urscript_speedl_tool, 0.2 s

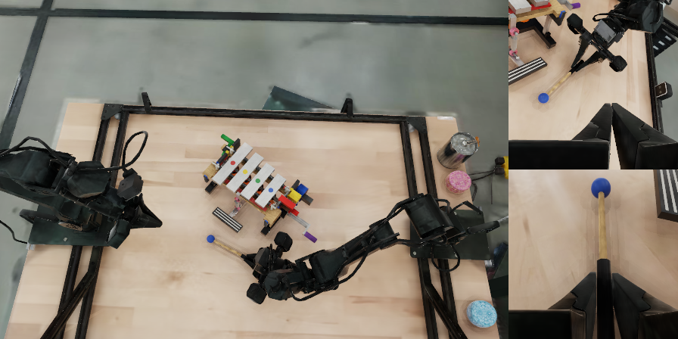R 7 1044 221, -72 58 39, 47 0 88, 10. L -196 825 252, 78 58 -24, 7 -46 -88, 0. Camera 1070, 2 91 42, 100 -2 0

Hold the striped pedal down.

speedl(in_tool([-0.038, 0.003, 0.025, 0.00, 0.00, 0.00]), a=5) # right
rq_move(255) # right
speedl(in_tool([0.000, 0.000, 0.000, 0.00, 0.00, 0.00]), a=5) # left
rq_move(255) # left
